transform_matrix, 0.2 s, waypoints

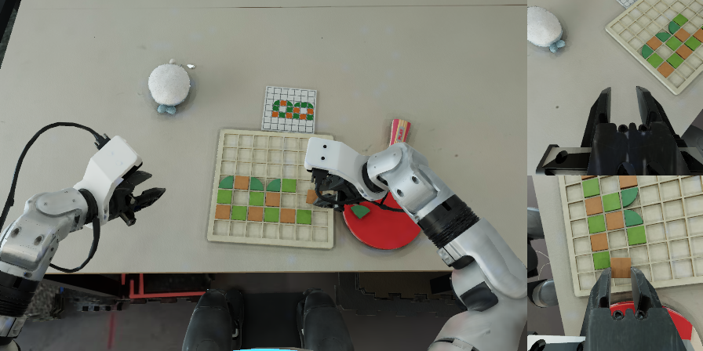R 305 -98 45, 5 57 -82, 97 -24 -10, 23. L 318 180 86, 51 -54 -68, -72 -70 1, 33. Camera 89 3 678, 38 -1 -93, -2 -100 0
right matrix: 0.254 0.966 0.049 0.305 0.790 -0.236 0.565 -0.098 0.557 -0.105 -0.824 0.045; gripper: 0.023
left matrix: 0.478 -0.718 0.506 0.318 -0.478 -0.696 -0.536 0.180 0.737 0.014 -0.676 0.086; gripper: 0.033

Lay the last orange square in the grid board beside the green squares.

right matrix: 0.165 0.986 -0.025 0.306 0.825 -0.124 0.552 -0.088 0.541 -0.112 -0.833 0.033; gripper: 0.012
left matrix: 0.476 -0.719 0.506 0.318 -0.480 -0.695 -0.535 0.180 0.737 0.012 -0.676 0.086
